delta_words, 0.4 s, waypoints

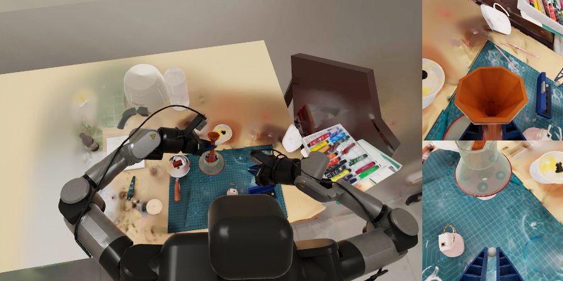R 145 1061 331, -56 78 28, 48 3 88, 8. L -4 1028 419, 80 57 18, 46 -40 -79, 16. Camera 1217, -1 92 39, 100 1 0

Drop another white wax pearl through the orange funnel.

R left 80 up 82 away 69 tipaway 10 ccw 4 tipleft 19 close 8 L close 16
